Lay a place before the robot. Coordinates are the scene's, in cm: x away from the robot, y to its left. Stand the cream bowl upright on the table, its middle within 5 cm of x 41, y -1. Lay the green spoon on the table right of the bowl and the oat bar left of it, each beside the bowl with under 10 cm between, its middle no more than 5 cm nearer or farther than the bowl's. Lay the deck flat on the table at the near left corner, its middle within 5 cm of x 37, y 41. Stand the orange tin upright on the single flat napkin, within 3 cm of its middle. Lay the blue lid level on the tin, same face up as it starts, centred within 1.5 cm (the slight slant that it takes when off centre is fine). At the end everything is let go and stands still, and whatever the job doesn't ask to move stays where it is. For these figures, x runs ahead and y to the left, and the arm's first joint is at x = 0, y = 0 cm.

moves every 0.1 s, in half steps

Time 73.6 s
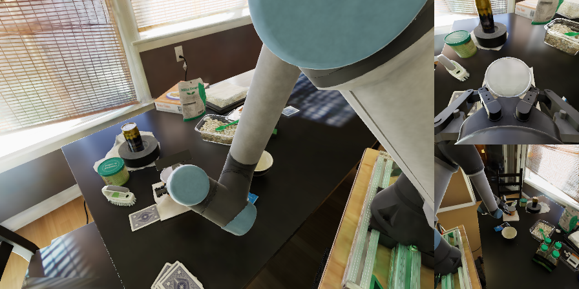C538 R459631361470571564591500542075

R507552485
R504538490
R502524493
R502516496
R502512496500500500514
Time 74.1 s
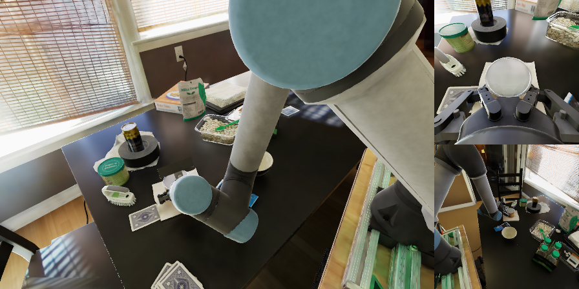C538 R460635360470571564591500542075

R502508496500500500510
R500506497500500500510
R500504497500500500510
R499502499500500500509
hold
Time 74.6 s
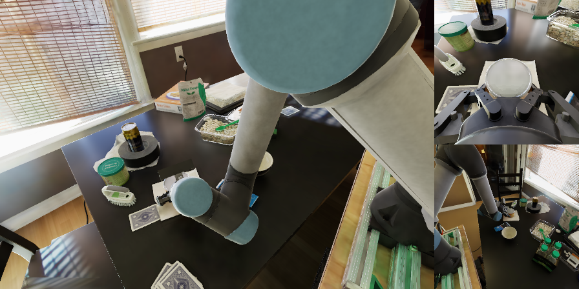C538 R460636360470571564591500542085

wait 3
R506490492
R510480482
R522448454
R534418429
R536378427496488493500
R534346431495474486500
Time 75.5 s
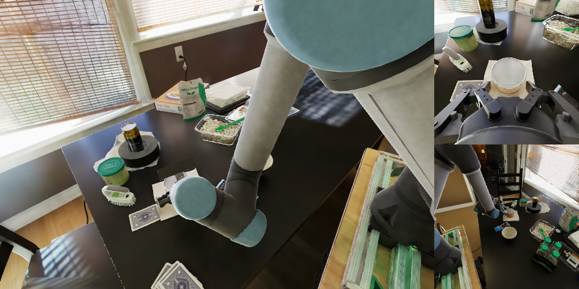C538 R463628353470571563590499543085

R537324475488452473500
R542314518482434461500
R555336578480424456460
R571364626478418454460
R584406663478422457460
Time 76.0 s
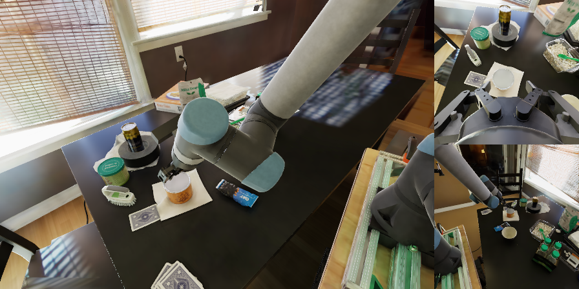C538 R469604357467582546570488570078

R592438686480426459490
R599464699480430461460
R600480706481432463472
R601490710481434463485
R601496713482434464485
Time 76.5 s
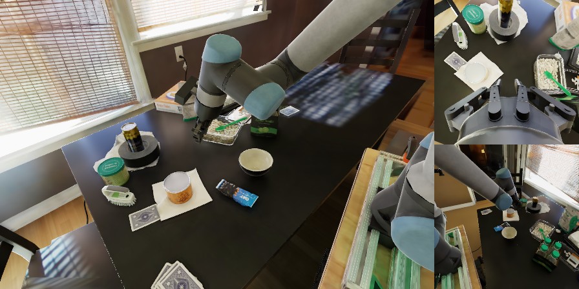C538 R482599386473593525536485592032

R601506713482434464500
R603512714481434463500
R603524712480432461500
R603534712480432461500
R597544697481436463500
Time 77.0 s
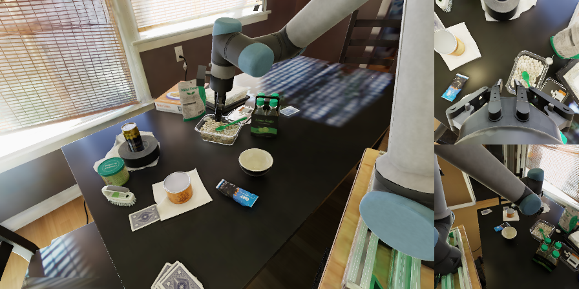C538 R496601417487599509499490600030

R593552685481440466500
R575556645485454473500
R557556606489466480500
R538542566493480487500
R526528539496488493500
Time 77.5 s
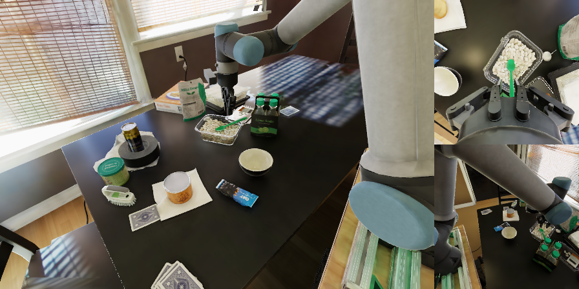C538 R505609437499600501475499597030

R516516523497494497500
R512508513
R511504509
R510502507
R508502506
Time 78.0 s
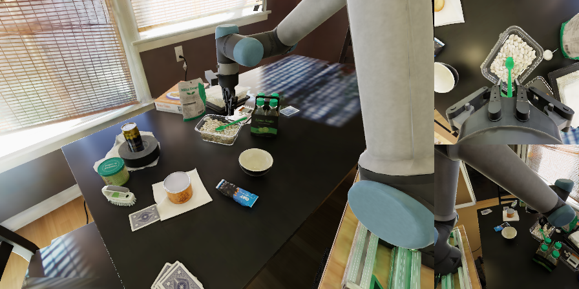C538 R507610439500600500473500596030

R506500503
hold
hold
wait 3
R499516501
R500530503
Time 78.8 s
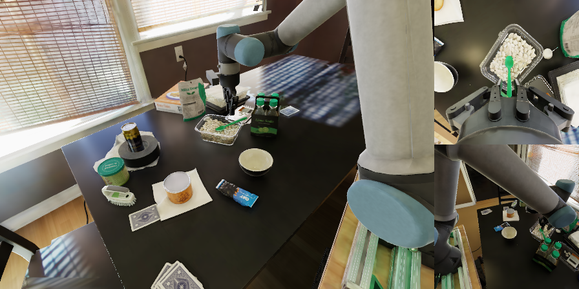C538 R507611439500600500473500596030

R500560506
R501584507
R501584504
R501578504
R501558501
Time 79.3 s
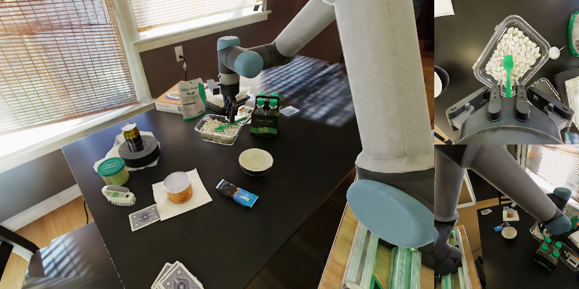C538 R507621440500600500473500596030

R501540501
R503526500
R503516500
R501510499500500500470
R500506500500500500470
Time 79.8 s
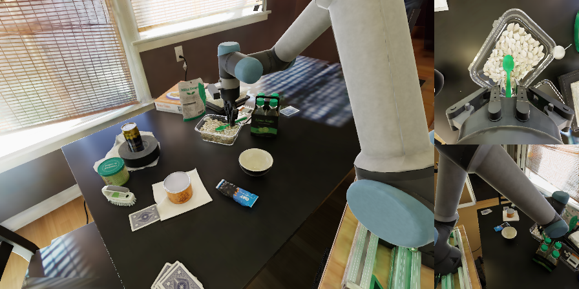C538 R507624440500600500473500596030

R500504500500500500470
hold
R500492500500500500482
R500482500500500500489
R501458499500500500489
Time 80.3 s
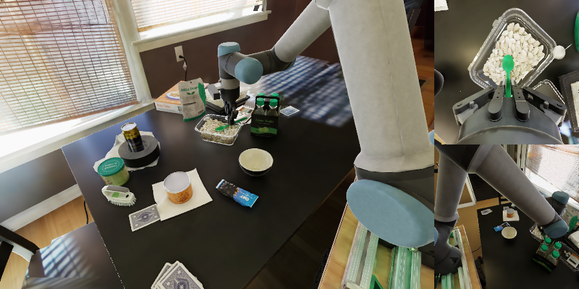C538 R507624440500600500473500596011

R500434500500500500489
R501426501
R500426503
R500444503
R498460504
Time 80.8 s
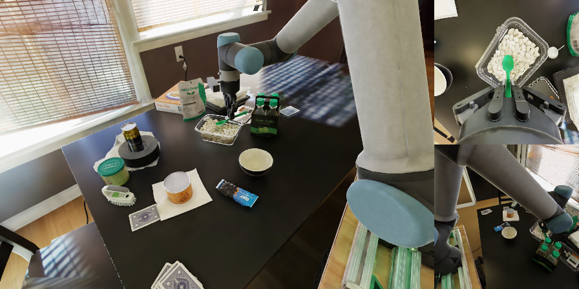C538 R508617440500600499473501596011

R498472504
R498480504
R498484504
R498486504
R497488503
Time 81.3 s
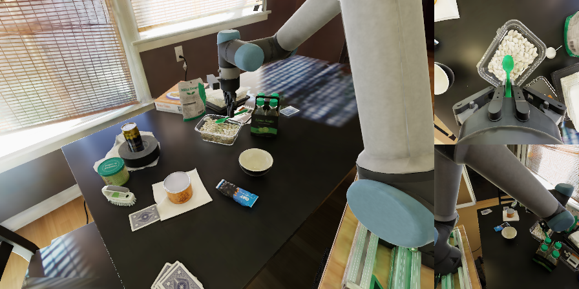C538 R508615440500600499473501596011

R499490501
R499494501
hold
hold
hold
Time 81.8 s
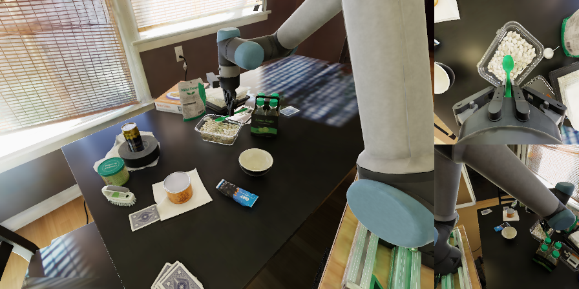C538 R507613440500600500473500596011

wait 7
R501490499500502500490
R501476499500506500490
R504438493501516504490
R507400490501526507490
R529368470503542511490
R549346450504556516490
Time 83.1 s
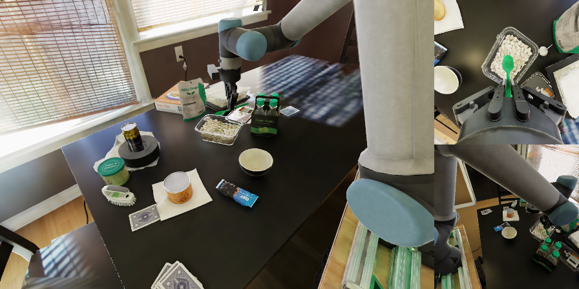C538 R508604439497600501483499599011

R584370417504566518490
R610400389504572521490
R624460373504574521490
R633512364504574521490
R624568373504572521490
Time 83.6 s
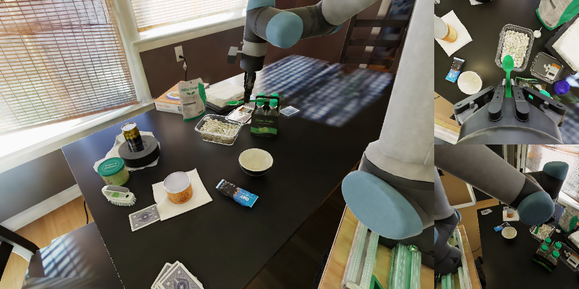C538 R524592423488599505519497598011

R614610382505568520490
R598644398504562518490
R584666411505558517490
R571676427504554516490
R558682439503550514490
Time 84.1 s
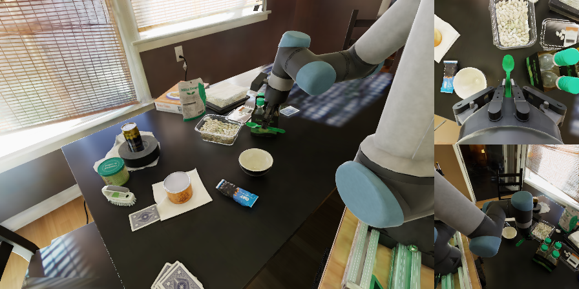C538 R538614409481597512550498587011

R542662454503538511490
R529640467501526507490
R519606479501514504490
R512580486500508503490
R507554493
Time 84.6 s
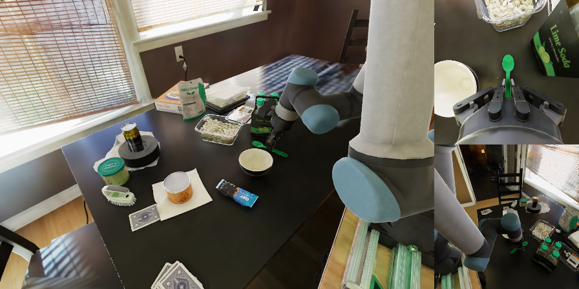C538 R542633404479597516560500580011

R504534496
R503520497
R501512499
R501506499500500500517
R501504499500500500517
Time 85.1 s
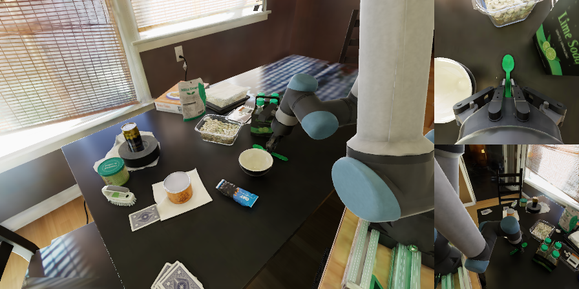C538 R542637404479597516561500579011

R501500499500500500517
R501500499500500500517
R500498500500500500510
hold
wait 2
R499482501
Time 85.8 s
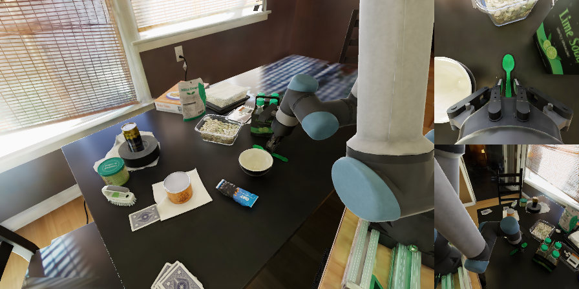C538 R543637404479597516561500579028

R500466503
R500420503500498497500
R500380503500496497500
R501336507499490496500
R501302513499484493500
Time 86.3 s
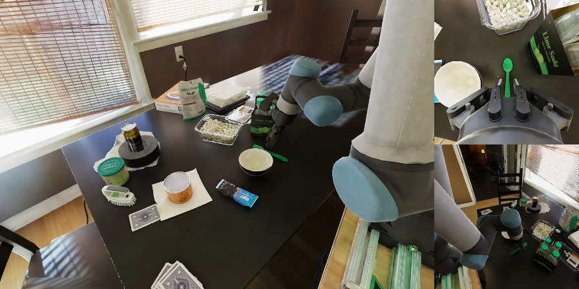C538 R543624404480597515560500580028

R509294544496478490540
R515292574496474487540
R526326619496474487540
R535358658496474487540
R541404690496474487540
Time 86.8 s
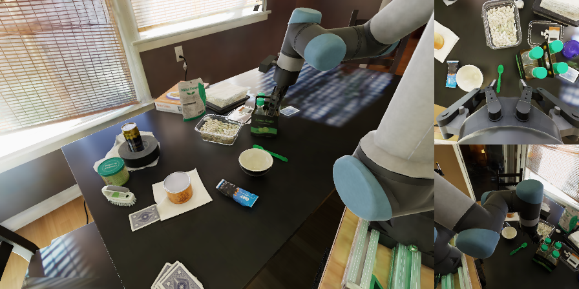C538 R545597418484598511550499587061

R545440712495476489530
R549470725495476489518
R551486730496478490517
R551496733496478490506
R553502735496478490500
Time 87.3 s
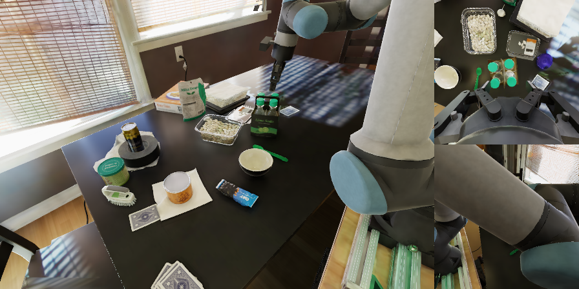C538 R552591450488599507538498592085

R551510736495478489500
R551516736495478489500
R549548725495476489500
R548578715495476489500
R540628675493474487500
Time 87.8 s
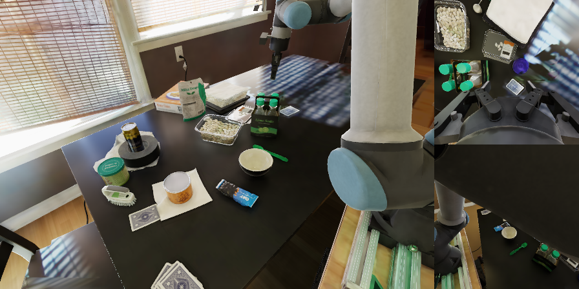C538 R559595485493600503527499596085

R532668638495474486500
R523692591495476489500
R516704554495478489500
R509674530497484491500
R504642513497488494500
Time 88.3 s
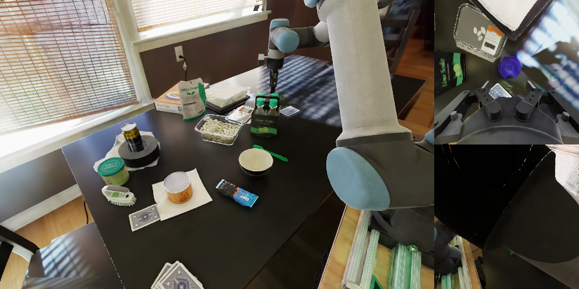C538 R563621499499600500516500599085

R500596506499492496500
R496560501
R494536500
R493522498
R493514498
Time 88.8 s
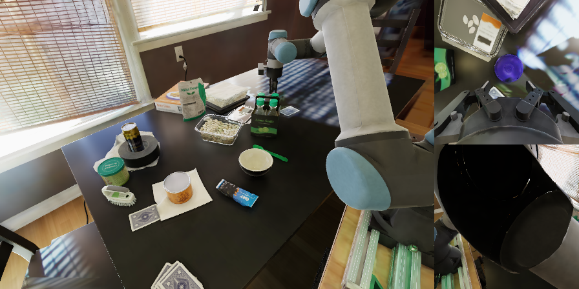C538 R564629499500600500513500599085

R493510498
R493504498
R496500498
hold
hold
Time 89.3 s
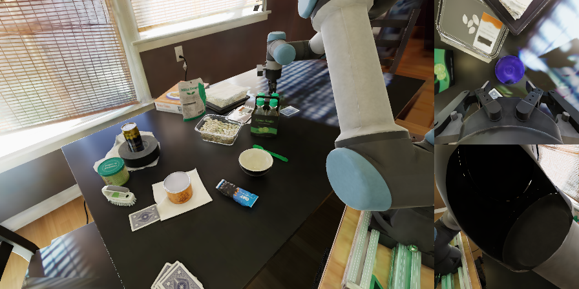C538 R563631499500600500513500599085

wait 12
R503514503
R506526503
R508546506
R510562507
R508568506
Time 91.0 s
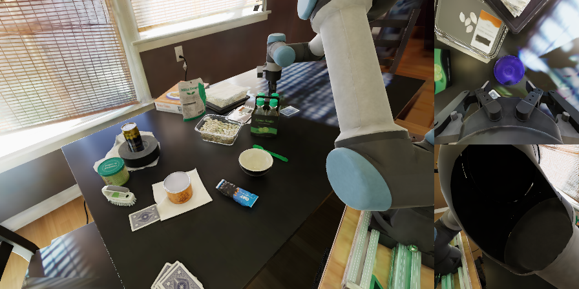C538 R563633500500600500513500599085

R504568504
R496554504
R489542505
R487528504
R487520504
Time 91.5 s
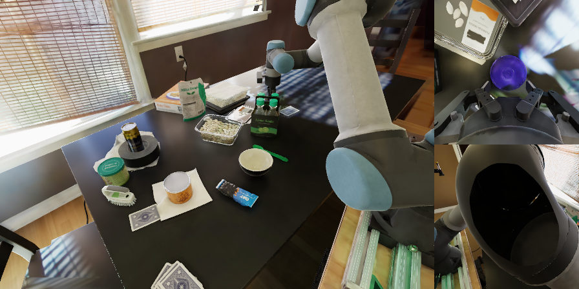C538 R563640500500600500513500599085

R489514503
R490512501
R490510501500500500460
R492510500500500500460
R492508500500500500460
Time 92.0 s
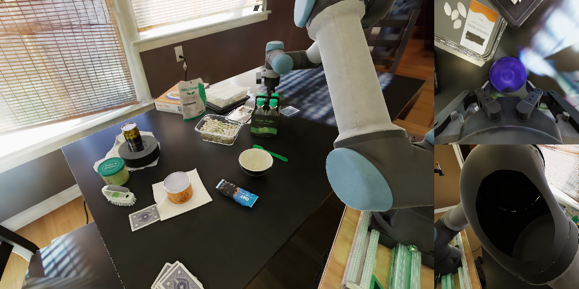C538 R562640501500600500513500599082

R494506500
R496494496500500500460
R496486496500500500460
R499468496499500501460
R499448496
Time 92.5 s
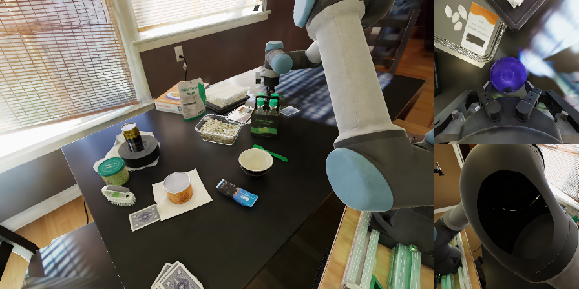C538 R561640500500600500513500599080

R500442497
R501442499
R503454500
R503466500
R501476501
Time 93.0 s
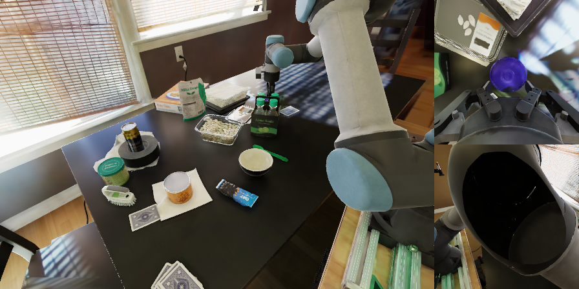C538 R561634500500600499513501599080

R503482503
R503486503
R503486503
R503488503
R503490500
